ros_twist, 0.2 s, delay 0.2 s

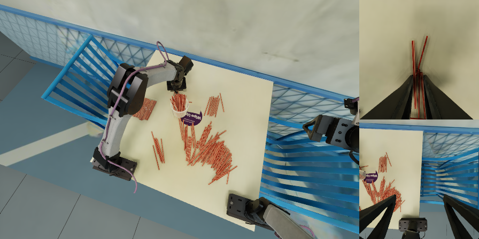R 275 -356 317, 46 -1 -89, 0 -100 1, 90. L 493 172 14, 30 13 -94, 40 -92 0, 18. Camera 40 12 699, 36 11 -93, 29 -96 0

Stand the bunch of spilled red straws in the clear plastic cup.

right_twist: {linear: {x: 0.000, y: 0.000, z: 0.000}, angular: {x: 0.00, y: 0.00, z: 0.00}}
right_gripper: {position: 0.090}
left_twist: {linear: {x: 0.002, y: 0.008, z: 0.000}, angular: {x: 0.00, y: 0.01, z: 0.01}}
left_gripper: {position: 0.008}
